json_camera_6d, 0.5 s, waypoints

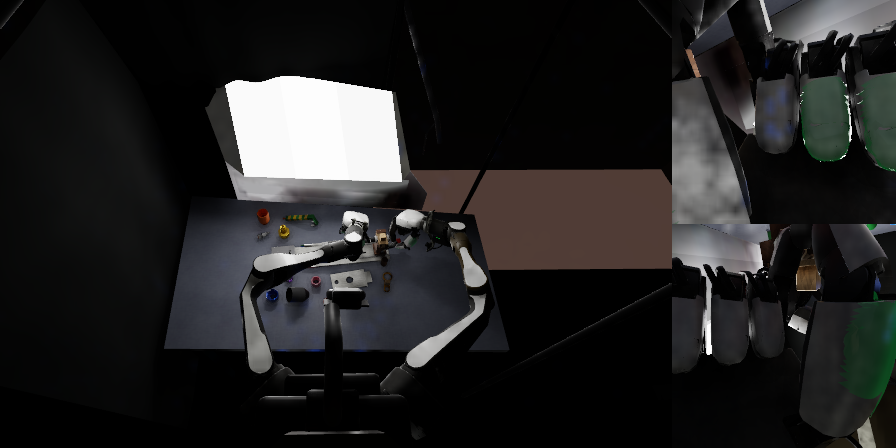R 223 71 1383, -66 69 28, 55 71 -45, 14, tips 30 93 68, 32 53 72, 19 75 5, 35 73 -7, 50 72 -24. L 77 65 1394, 47 46 76, -7 -83 55, 18, tips 39 -99 65, 37 -56 68, 19 -76 8, 34 -74 -5, 46 -74 -24. Camera 1294, 1 -54 -84
{"right": {"position": [0.223, 0.071, 1.383], "rotation": [0.511, 0.143, 0.848, 0.546, 0.708, -0.448], "gripper": 0.014, "thumb": [0.030, 0.093, 0.068], "index": [0.032, 0.053, 0.072], "middle": [0.019, 0.075, 0.005], "ring": [0.035, 0.073, -0.007], "little": [0.050, 0.072, -0.024]}, "left": {"position": [0.077, 0.065, 1.394], "rotation": [-0.881, 0.310, 0.357, -0.072, -0.834, 0.547], "gripper": 0.018, "thumb": [0.039, -0.099, 0.065], "index": [0.037, -0.056, 0.068], "middle": [0.019, -0.076, 0.008], "ring": [0.034, -0.074, -0.005], "little": [0.046, -0.074, -0.024]}}

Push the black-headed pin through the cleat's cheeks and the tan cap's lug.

{"right": {"position": [0.231, 0.074, 1.385], "rotation": [0.513, 0.138, 0.847, 0.565, 0.689, -0.454], "gripper": 0.000, "thumb": [0.030, 0.094, 0.068], "index": [0.032, 0.053, 0.072], "middle": [0.019, 0.075, 0.005], "ring": [0.035, 0.073, -0.007], "little": [0.050, 0.072, -0.024]}, "left": {"position": [0.079, 0.065, 1.394], "rotation": [-0.875, 0.311, 0.370, -0.065, -0.835, 0.547], "gripper": 0.000, "thumb": [0.039, -0.099, 0.065], "index": [0.037, -0.055, 0.068], "middle": [0.019, -0.076, 0.008], "ring": [0.034, -0.074, -0.005], "little": [0.046, -0.074, -0.024]}}
